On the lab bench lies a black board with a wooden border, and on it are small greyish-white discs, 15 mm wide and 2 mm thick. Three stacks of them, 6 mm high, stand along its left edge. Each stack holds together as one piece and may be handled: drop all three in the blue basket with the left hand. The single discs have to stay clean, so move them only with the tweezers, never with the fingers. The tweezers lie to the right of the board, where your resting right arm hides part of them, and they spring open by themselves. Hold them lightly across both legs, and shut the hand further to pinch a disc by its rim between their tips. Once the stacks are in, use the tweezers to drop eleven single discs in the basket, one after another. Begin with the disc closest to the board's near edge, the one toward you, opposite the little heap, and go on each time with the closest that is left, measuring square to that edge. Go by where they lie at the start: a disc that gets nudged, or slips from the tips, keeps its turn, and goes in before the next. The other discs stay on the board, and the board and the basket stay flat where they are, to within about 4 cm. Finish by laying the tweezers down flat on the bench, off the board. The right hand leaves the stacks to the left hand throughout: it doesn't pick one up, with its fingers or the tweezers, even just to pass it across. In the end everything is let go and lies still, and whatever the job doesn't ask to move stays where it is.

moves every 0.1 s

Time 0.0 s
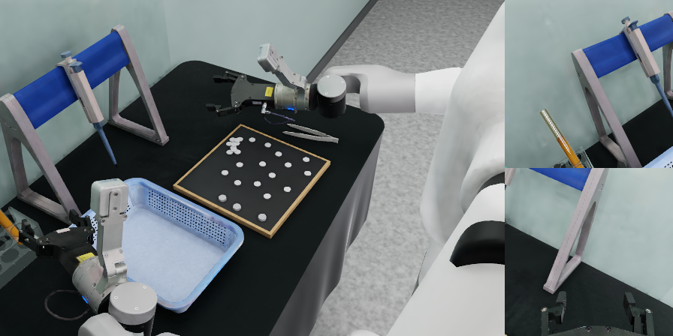C543 R477653473403510520515467593070e617626439 L418648378433507574571537561070e516624272

R508501500498500499468 L516501505494501496466
R516502500497501498468 L532501511489503492466
R530503502495501495479 L550498518485505489477
R540504502493501494495 L559499521481506486494
R544504502493501494500 L565496524481507486500
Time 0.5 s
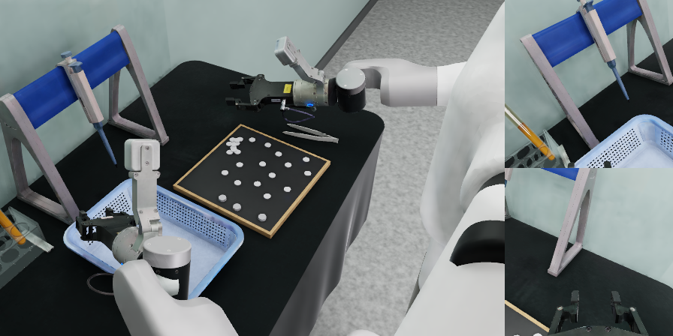C543 R490654474404518520515475596039e628622441 L438651384441541570581536547037e516622269

R545507500493501493500 L564494524481506487500
R545506501493501493500 L563494524481506486500
R545506501493501493500 L563492526482507486500
R545506501493501493500 L561493526482507486500
R545506500493501493500 L562495527482506486500
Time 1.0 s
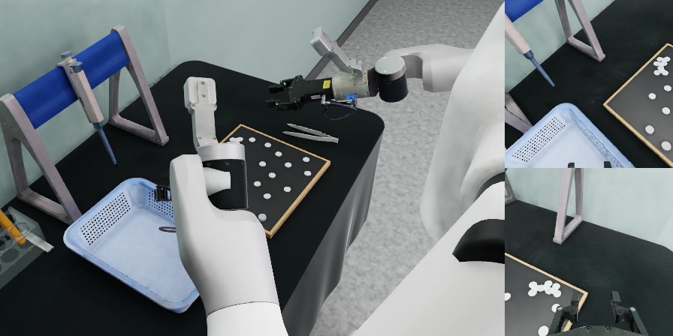C543 R512656475407532519515486598039e646609442 L469651395462572558592525529037e506621282

R545506500493501493500 L564506519474507485500e422432554
R545507500493501492500 L574517517467508482500e428427574
R544506500493501492500 L580530514461509480500e441431590
R544506500492501493500 L584540512456511479500e456433604
R535506500494501494500 L576542507457510482500e469438602
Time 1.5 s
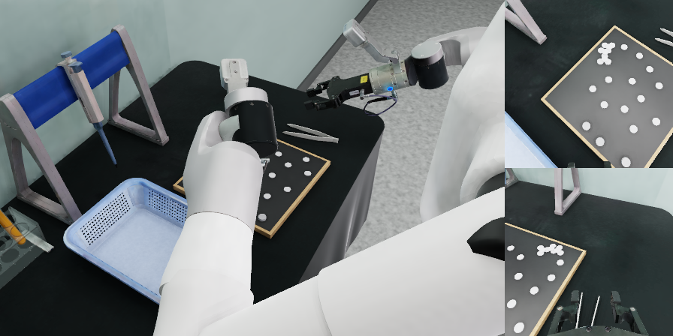C543 R533658475412544516517498599039e658595441 L493658404488591540598506516037e489607300

R527505501496501495500 L564540505460510485500e483444597
R513502499 L537526501472507493500e492458570
R505501500 L510510501486503500500e498476537
L496501502497500502500
hold
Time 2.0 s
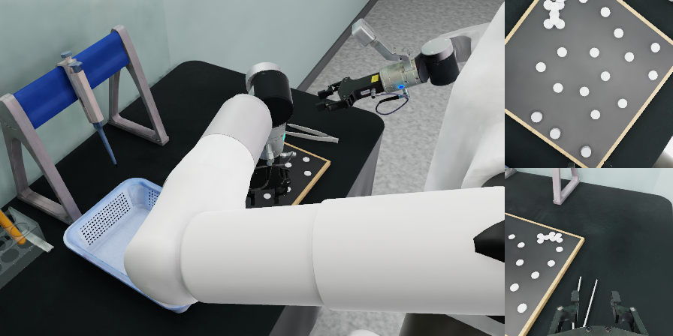C543 R538659475413548515517500599039e661591439 L506666405499599513600500508037e485594322

hold
hold
L500503500
L499506501
L500507501e497491503
L501506500e496487504
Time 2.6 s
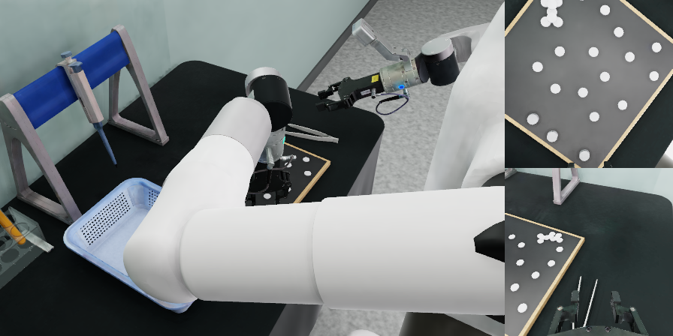C543 R538659475413548515517500599039e661591439 L506669405500599513600499509037e485594322

L496505500
L497506500
L499507500e497489504
L501507500e496485506
L496505500
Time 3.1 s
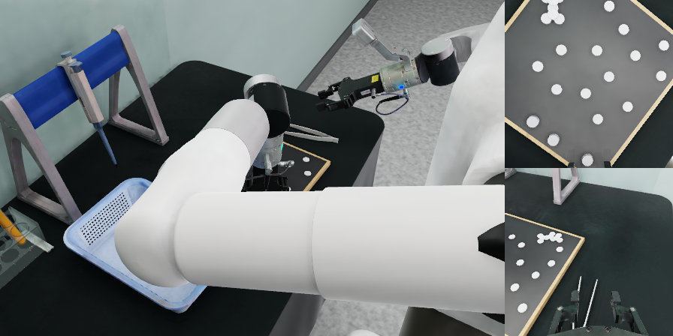C543 R538659475413548515517500599039e661591439 L505672405499599513600500509037e484589324

L497506501
L499507501e499489506
L501507500e498484507
L496505500
L497506500
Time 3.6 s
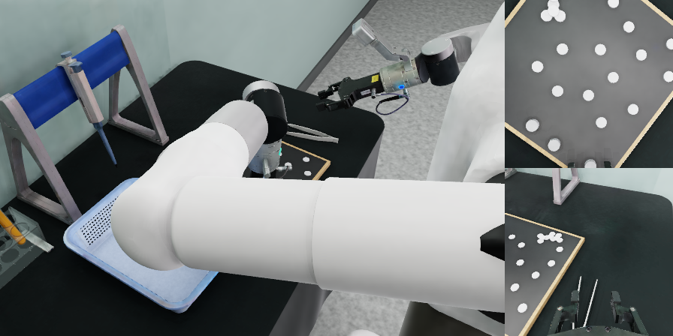C543 R538659475413548515517500599039e661591439 L505675406499599513600500509037e483585326

L500506500
L501507500e500487508
L501507500e499484509
L497504499
L499504500
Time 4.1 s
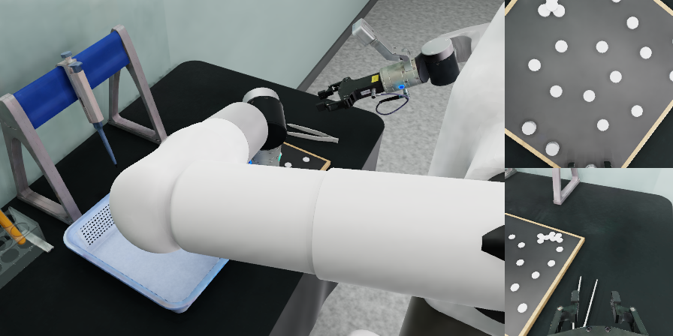C543 R538659475413548515517500599039e661591439 L505678406499599512600500509037e483582328

L500504501
L501504500e501491506
L501504500e500489507
L500500500
hold
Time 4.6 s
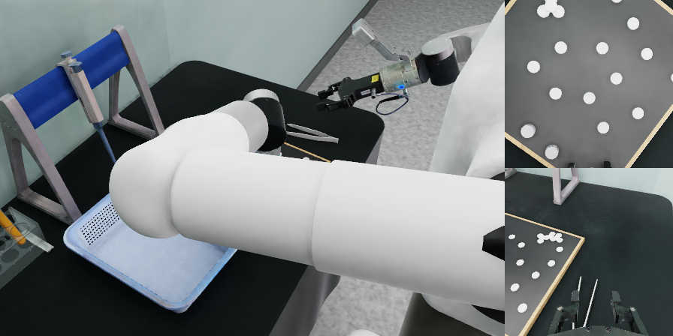C543 R538659475413548515517500599039e661591439 L505679406499599513600500509036e483580329

hold
hold
L500501500500500500482
L500502500500500500482
L500502500500500500478
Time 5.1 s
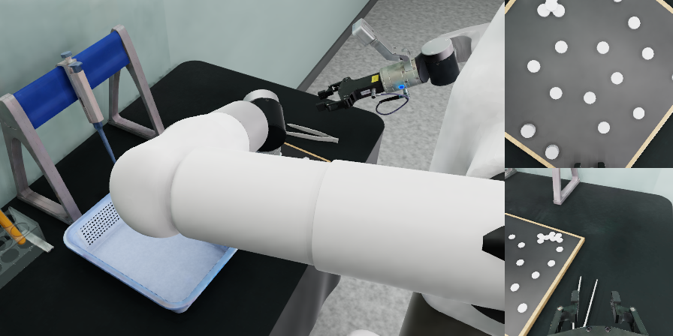C543 R538659475413548515517500599039e661591439 L505679406499599512600500509018e483579330

L500502500500500500487
L501501500500500500493
L501501500500500500495e500495502
L501501500500500500495e500495502
L500501500500500500495
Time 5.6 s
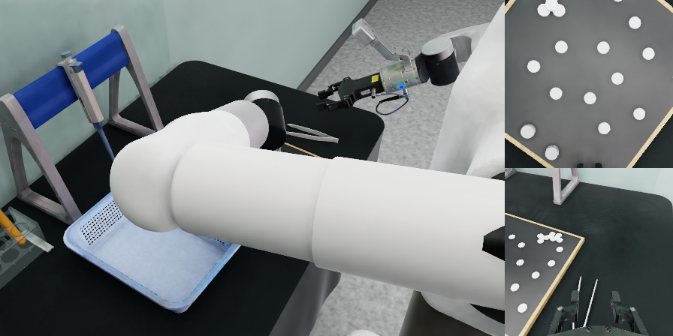C543 R538659475413548515517500599039e661591439 L505679406498599512600500509014e483578330

hold
hold
L499485499
L498469497
L482457488
L468455478
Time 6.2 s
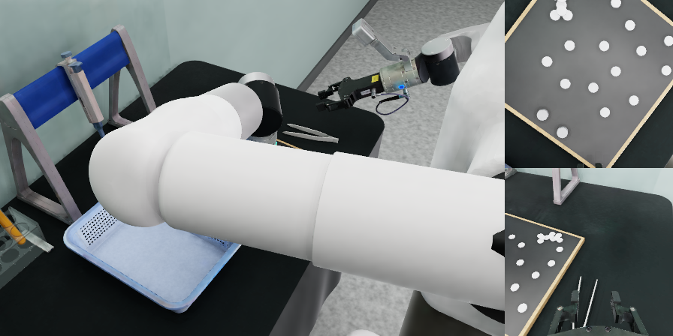C543 R538659475413548515517500599039e661591439 L501667402499599512600500509014e481572324

L456467468
L452478464e490474455
L454503462e494485461
L454522463
L468532469
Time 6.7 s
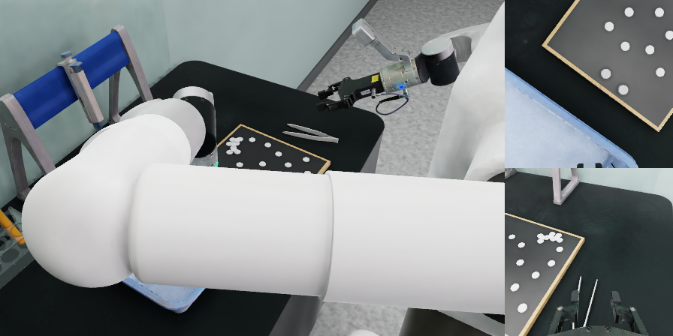C543 R538659475413548515517500599039e661591439 L479666385498599513600501508014e476565307

L477532477
L490519489e500500499
L497507495e500495502
hold
hold
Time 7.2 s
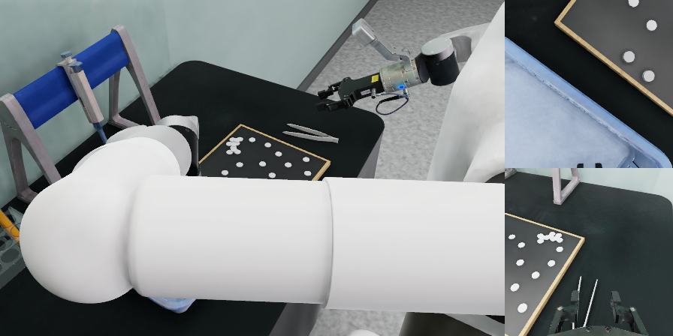C543 R538659475413548515517500599039e661591439 L475673381499599512600500509014e476566305

hold
hold
L500499501500501500522
L500499500500501500522
L504487508500500500516
L509474516
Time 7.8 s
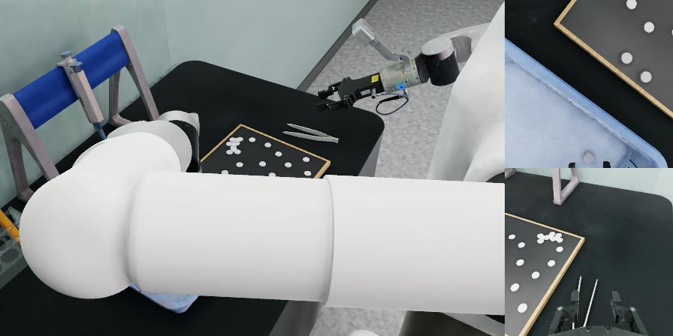C543 R538659475413548515517500599039e661591439 L476670382499599512600500509035e477565307

L519467534e504476526
L526467544e508475539
L528489550
L529511552
L527524541
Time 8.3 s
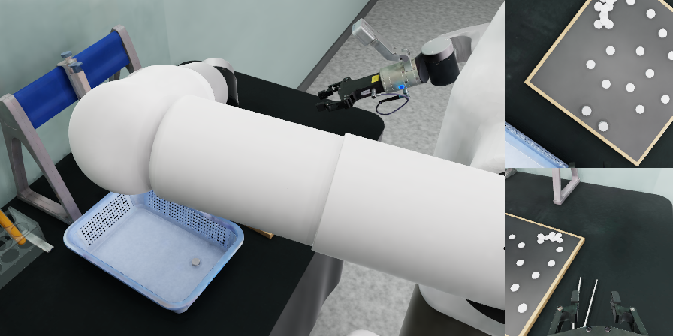C543 R538659475413548515517500599039e661591439 L489664404499599513600500509035e481561325

L521526531
L511516515e509507520
L505506504e504499508
hold
hold
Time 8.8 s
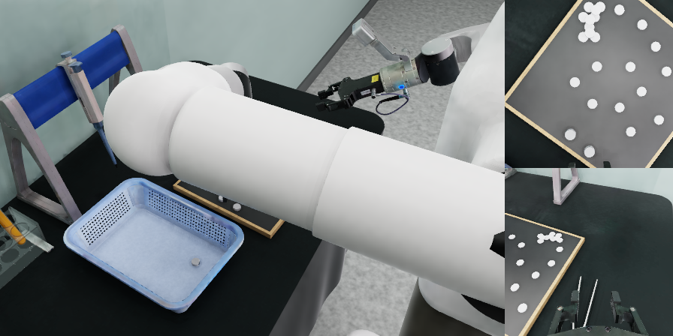C543 R538659475413548515517500599039e661591439 L493669410499599512600500509035e484565334

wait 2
L500513504
L499527507
L502527504
L502519502
L501510501500501500483
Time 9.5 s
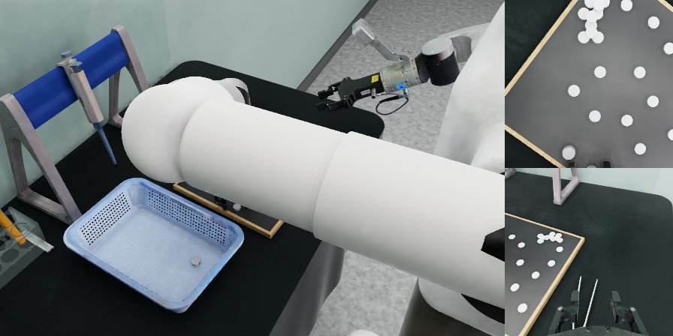C543 R538659475413548515517500599039e661591439 L492678412499599513600500508033e486570337

L501505500500501500484
L501503500500500499479
L501503500500500499487
L500502499500500500493
L500501499500500500495
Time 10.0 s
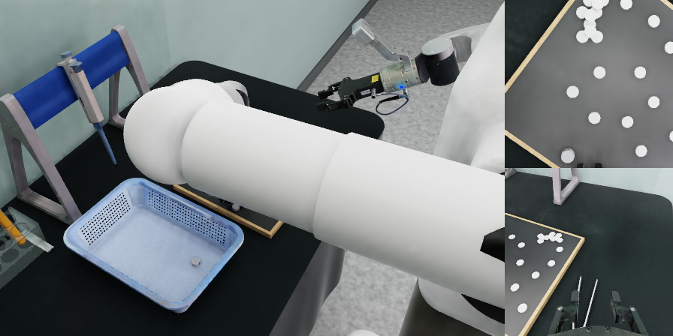C543 R538659475413548515517500599039e661591439 L492679413499599513600500508014e486571337

L501501499500500500495
L501501499499500500495
hold
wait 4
L499486498
L499472497
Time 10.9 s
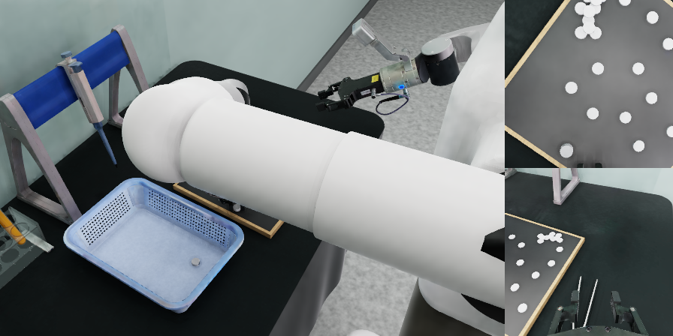C543 R538659475413548515517500599039e661591439 L493676411500599511600499508014e485569335

L487457488
L477452476
L466463463
L463476458
L464502455
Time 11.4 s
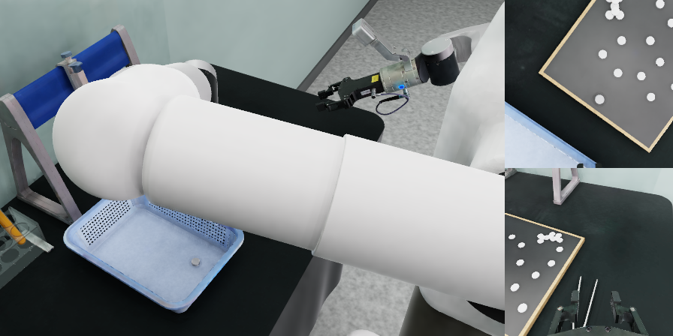C543 R538659475413548515517500599039e661591439 L479661396499599512600500507014e479558319

L467522458e493499470
L478531467e496505483
L483529476
L491516489
L496505496
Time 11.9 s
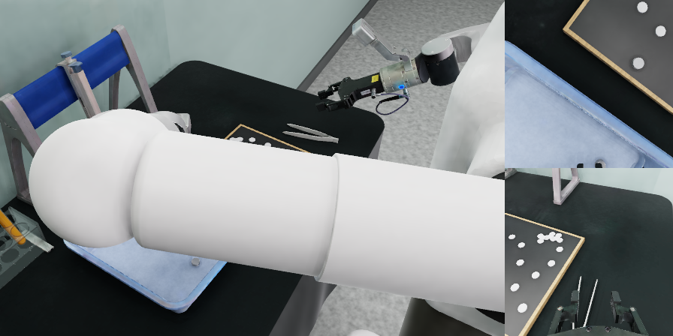C543 R538659475413548515517500599039e661591439 L471673383500599512600499508014e477560311

L499499502
L499499502
L499498502
L499498502
L499498502
L499499501
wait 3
L500499500500500500522
L500499500500500500522
L504486509500500500516
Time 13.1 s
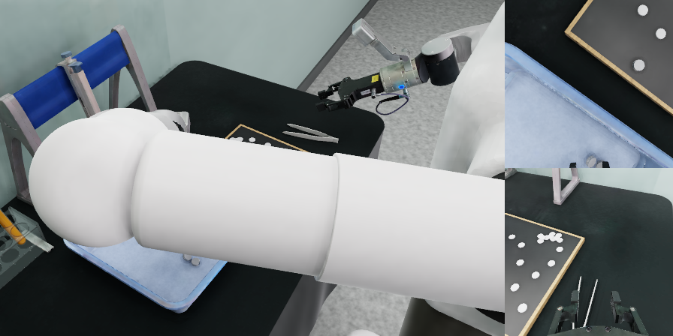C543 R538659475413548515517500599039e661591439 L471672384499599512600500508033e478560313

L509474518
L516467537
L522469548
L525491556
L525512557
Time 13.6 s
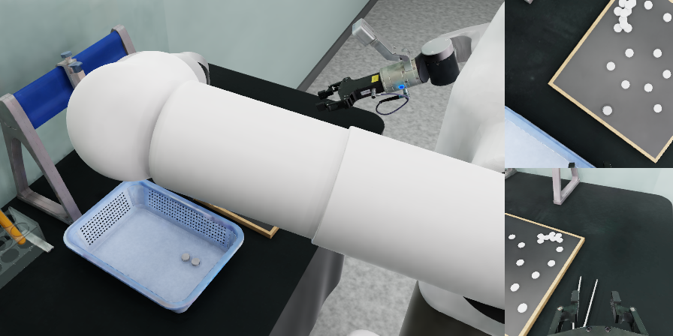C543 R538659475413548515517500599039e661591439 L479661405499599513600500508035e481558326

L523526544e519520547
L518527534e518520537
L508517516
L504507504
L499501499
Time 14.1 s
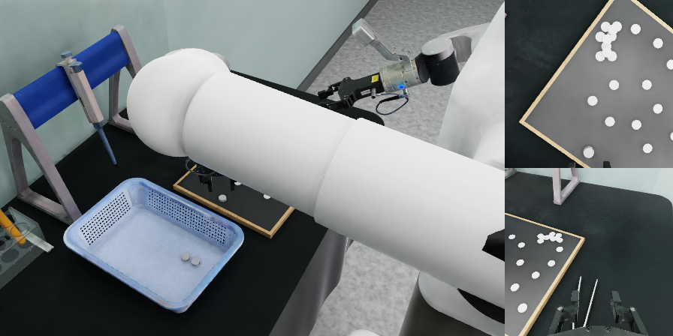C543 R538659475413548515517500599039e661591439 L485669416499599512600500508035e488565340

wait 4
L499514503
L499528506
L502527505
L503519503
L501509502500500500483
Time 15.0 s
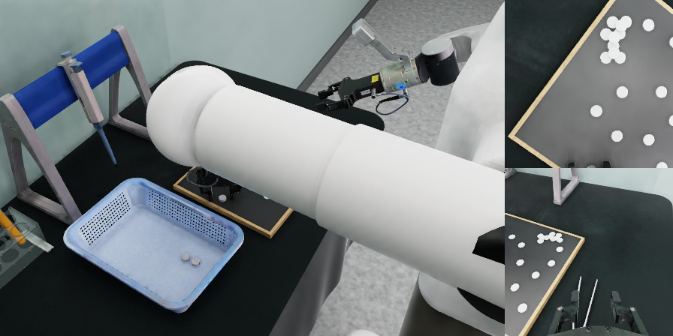C543 R538659475413548515517500599039e661591439 L485678418499599512600500508033e490571343

L501504500500500500483
L501502500500500500478
L501502500500500500487
L501502500500500500494
L501501500500500500495
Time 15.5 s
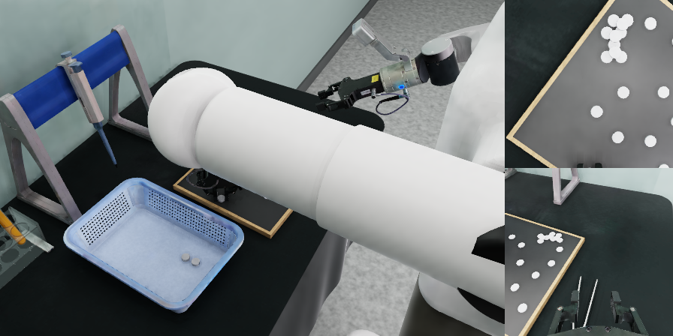C543 R538659475413548515517500599039e661591439 L485679418499599512600500508014e490571343

L501501500500500500495
L501501500500500500495
L500486499
L499471498
L488458486
L478454472
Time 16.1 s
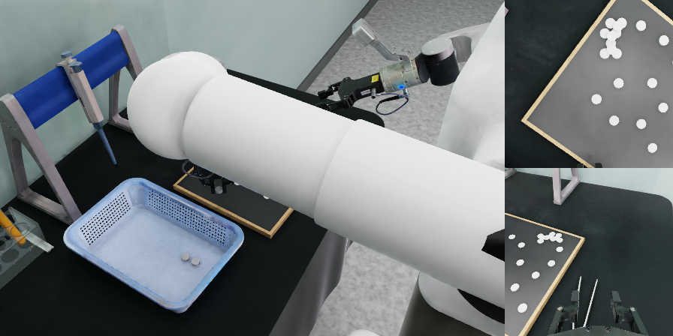C543 R538659475413548515517500599039e661591439 L483668414500599512600500508014e487564337

L469464459
L466476454
L467503452
L469522455
L480532464
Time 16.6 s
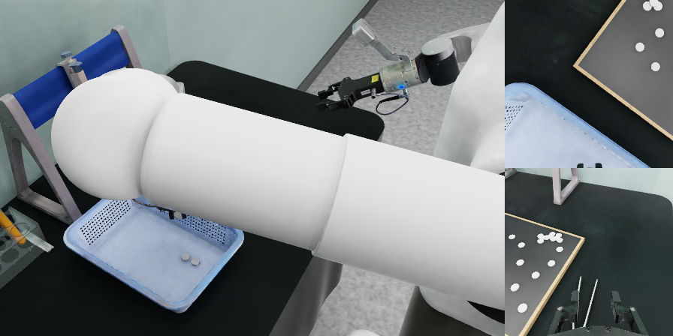C543 R538659475413548515517500599039e661591439 L466666392498599513600501508014e479557319

L487532474
L495518487
L498506494
hold
hold
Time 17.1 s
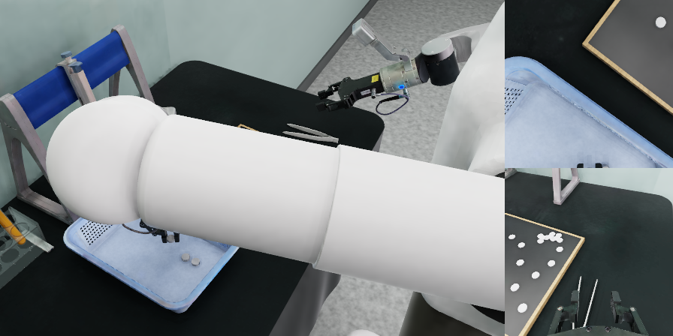C543 R538659475413548515517500599039e661592439 L464673387499599512600500508014e478560316

R499504499500501500500 L500499501501501500522
R498507498500502500500 L500499501501500500522
R496513497500504500500 L494488491500500500516
R494517497500506501500 L489476482
R492519495500506501500 L479465469
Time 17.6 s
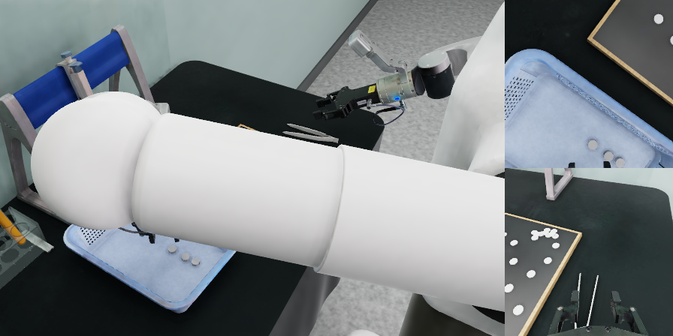C543 R537665474415548521524500597039e660596438 L461666382500599512600499507035e478557309

R492519495500507500500 L475460461e500479455
R492518495500507500500 L469466454506494502500e502490434
R492519494500506501500 L469475453513488503500
R494514496500504501500 L468485447515486503500
R495510497499503500500 L468489445515487503500
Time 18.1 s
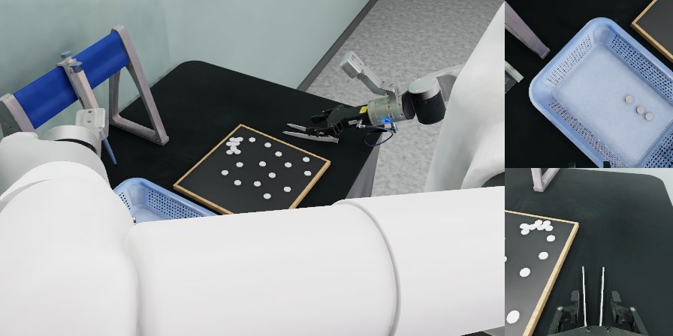C543 R534674472417548530534500594039e657605435 L446653359492596528598502522035e482553278

R497504500 L468492443515486503500e529522427
R498501500 L468492445515486504500e534527434
L474494454513487503500
L479495462511490502500
L489497480506495501500
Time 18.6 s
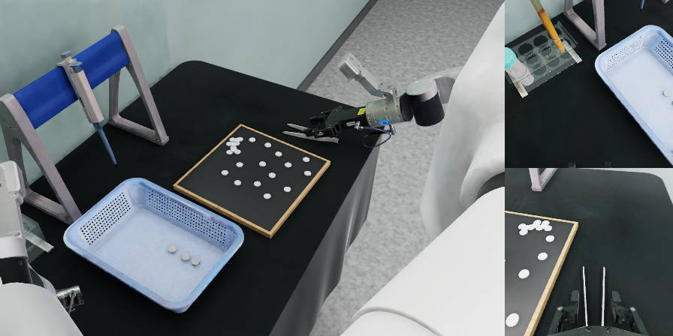C543 R533674472417548530535500594039e656606434 L432650336480587545591500541035e495561253

L495500491
hold
hold
R499503501
R498505501
R497505501
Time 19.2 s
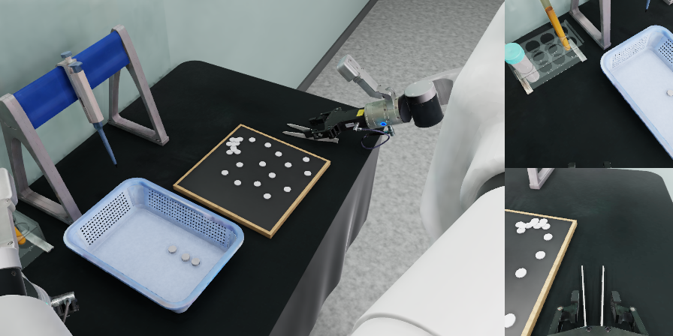C543 R533676472418548531535500594039e656607434 L432650335479587545591500542035e496562251

R497505500
R498506500
R499506500
R499505500
R499505499
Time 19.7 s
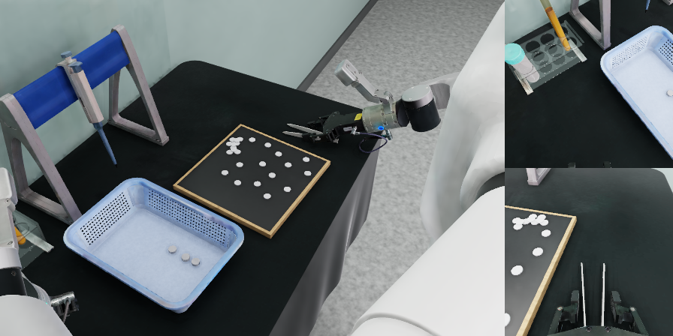C543 R532679472418548531535500594039e654609434 L432650335479587546591500542035e496562251

R500505499
R500505499
R500500500
R500500500500500500500
hold
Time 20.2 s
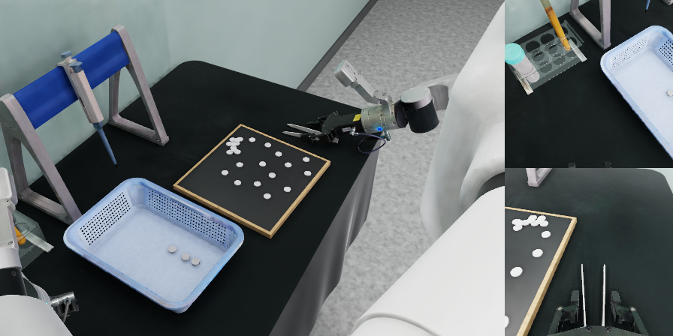C543 R532679473417547531535500594039e654610433 L432650335479587546591500542035e496562251

hold
R500501499500500500482
R500501499500500500482
R500501500500500500488
hold
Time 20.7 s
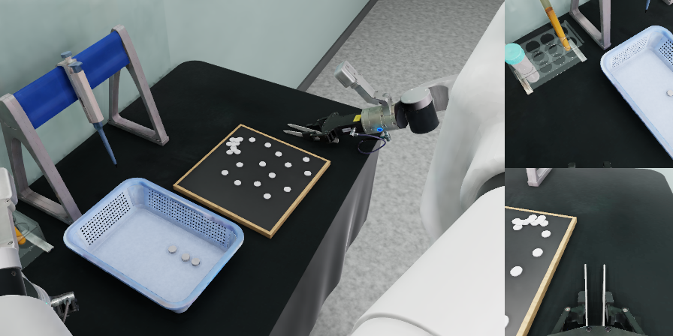C543 R532679473417547531535500594023e654609434 L432650335479587545591500542035e496562251

hold
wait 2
R503485491
R505470483
R505471478501488496500
R506482476501476492500
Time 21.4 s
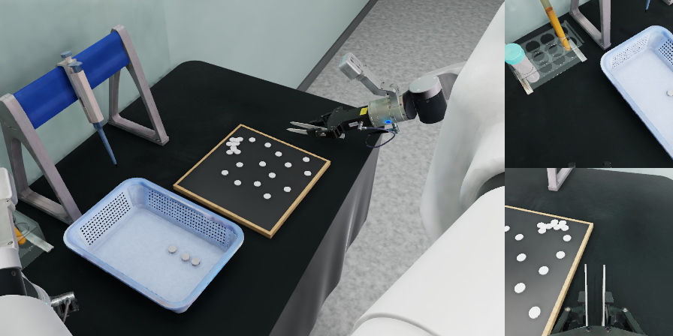C543 R534671465416550521524499597023e657601437 L432650335479587545591500542035e496562251

R508490478503472489500
R508495477503471488500
R508498476503470488500
R508498478503470489500
R508499478503470489500
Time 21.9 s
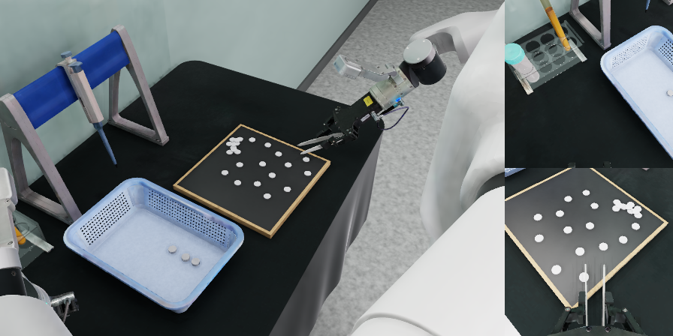C543 R539670451429567479470497595023e652583453 L432650335479587545591500542035e496562251

R506498478503470489500
R504497482503474491500
R501494487503479494500
R496494494501489498500
R494495499
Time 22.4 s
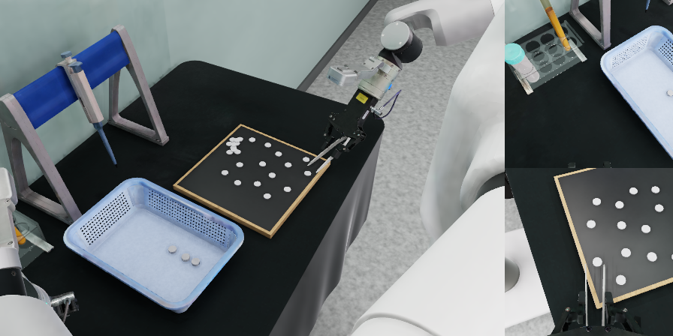C543 R541670443449576459438501579023e645583458 L432650335479587545591500542035e496562251

R497498501
hold
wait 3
R496505497
R492510495
R493509495
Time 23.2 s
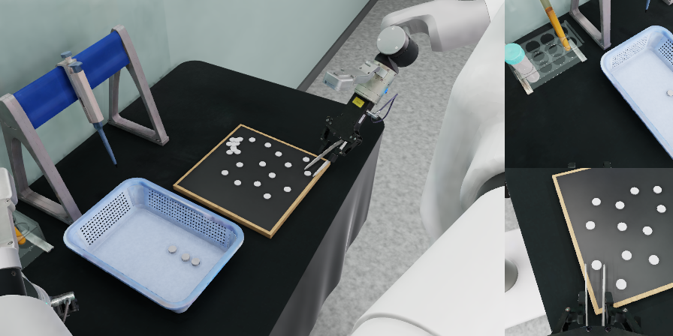C543 R540672442449576459438500578023e644588457 L432650335479587545591500542035e496562251

R495505498
R498503500
hold
R500501501500500500478
R501501500500500500478
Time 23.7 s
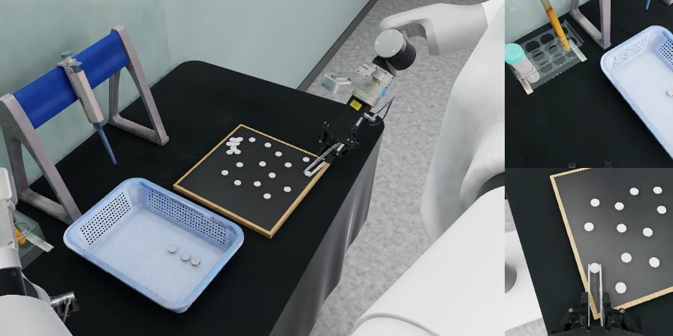C543 R539673442449576459438500578016e644590456 L432650335479587545591500542035e496562251

R500501500500500500485
R500501500500500500485
R500501500500500500485
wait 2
R496488495
R491476490
R475473475502500499490
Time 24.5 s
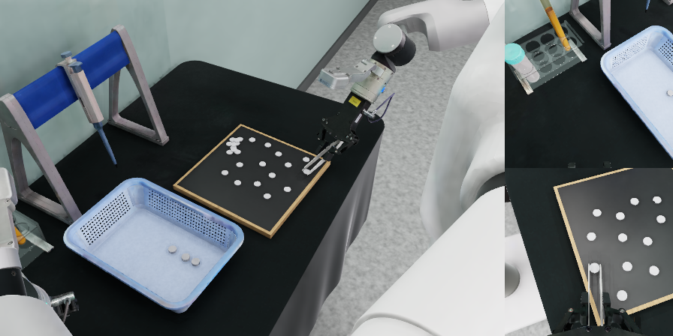C543 R536669439450577460439501579016e642591457 L432650335479587545591500542035e496562251

R462477463503500498490
R454475452
R453475452501499501490
R454476453
R454475452501498501490
